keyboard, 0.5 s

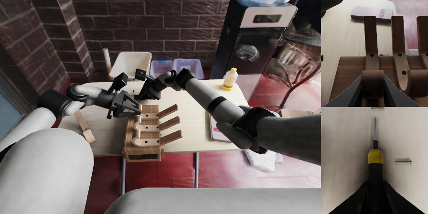R -90 483 543, -75 66 7, 0 -10 100, 21. L -81 397 377, 89 46 1, 2 -1 -100, 24. Base. Camera 497, 0 71 70, 100 1 0

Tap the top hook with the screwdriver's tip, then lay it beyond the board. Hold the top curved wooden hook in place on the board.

R> d17 r27 s2 l1 x16 L> x10
